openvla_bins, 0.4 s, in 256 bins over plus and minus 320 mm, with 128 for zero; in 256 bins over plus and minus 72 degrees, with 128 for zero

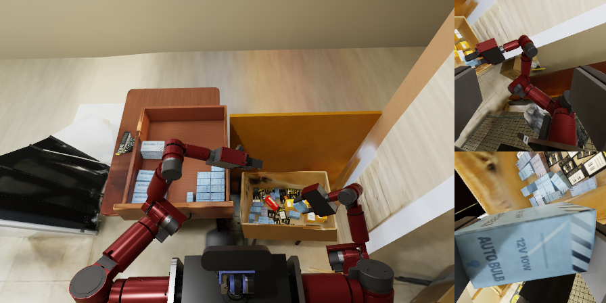R 352 259 1304, -61 37 70, 63 76 16, 60. L 88 46 930, 92 22 34, 37 -12 -92, 65. Camera 1184, -1 -55 -84

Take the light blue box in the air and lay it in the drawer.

120 116 108 118 114 150 185 128 128 128 128 128 128 207
